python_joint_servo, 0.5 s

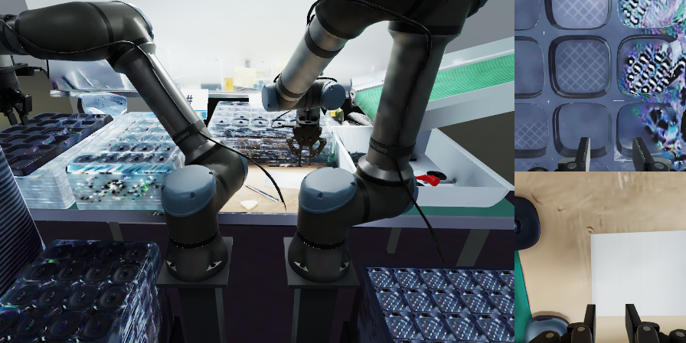R joints -71 -86 -134 -49 89 207, 399 -160 71, 0 0 -100, 14 99 0, 29. L joints -22 -127 -56 -87 92 75, 400 794 216, -1 -1 -100, -12 -99 1, 40. Camera -563 -8 560, 88 1 -48, 1 -100 0
right.servo_j([-1.247, -1.507, -2.339, -0.851, 1.546, 3.609])
right.gripper.move(0.029)
left.servo_j([-0.382, -2.218, -0.976, -1.518, 1.598, 1.308])
left.gripper.move(0.040)

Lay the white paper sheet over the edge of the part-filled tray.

right.servo_j([-1.260, -1.503, -2.398, -0.795, 1.546, 3.598])
right.gripper.move(0.030)
left.servo_j([-0.378, -2.206, -1.050, -1.452, 1.597, 1.313])
